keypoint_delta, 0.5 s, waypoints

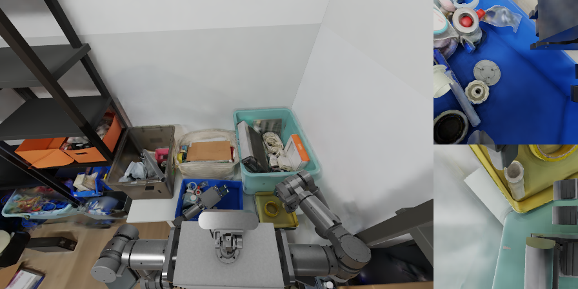R 405 1059 465, 41 89 19, 35 3 -94, 57, tips -59 -59 141, -74 -125 141, -51 -144 139, -6 -90 64. L -37 1118 492, 1 99 14, 44 -13 89, 118, tips -60 51 145, -88 182 129, -68 210 123, -11 105 32. Camera 1214, -2 75 66, 100 3 0

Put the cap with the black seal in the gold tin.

R501502498499499505503499497t500499500i500500500m500500500r500500500 L492495502502506497498498487t500500500i500500500m501499500r500500500
